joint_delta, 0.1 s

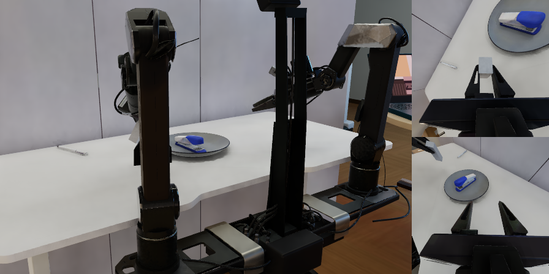R joints 12 87 -22 -39 32 -15, 300 -179 127, 65 67 -37, 72 -70 1, 57. L joints -18 89 -44 -4 -8 38, 333 200 120, 68 -36 -64, -70 -59 -41, 25. Camera -647 646 386, 80 -53 -28, -55 -83 0

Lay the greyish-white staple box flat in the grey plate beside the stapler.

R500500500500500500501 L391594310646559676490
